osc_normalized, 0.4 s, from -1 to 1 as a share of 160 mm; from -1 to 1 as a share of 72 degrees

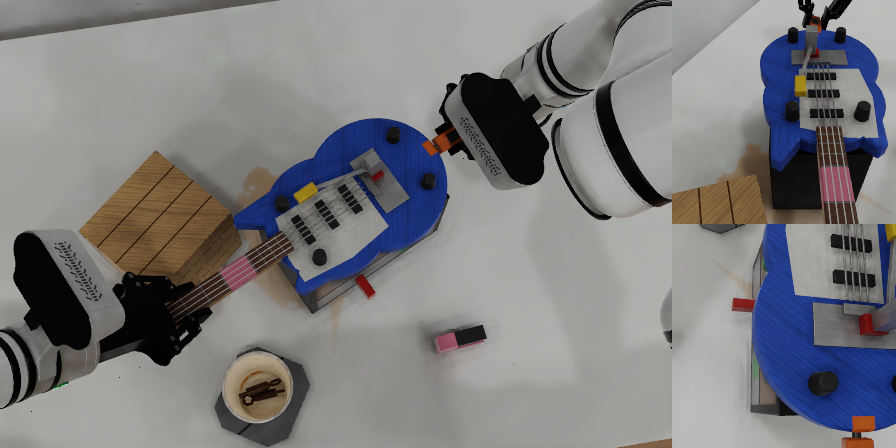R 432 -183 154, 15 32 -94, 90 34 26, 17. L 318 112 158, 25 -62 -74, -93 -37 0, 23. Camera 109 15 1037, 28 -6 -96, -22 -97 0

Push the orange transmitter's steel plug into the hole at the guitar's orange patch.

[-0.015, 0.032, 0.000, 0.000, 0.000, 0.000, 1.00, 0.000, 0.000, 0.000, 0.000, 0.000, 0.000, 1.00]
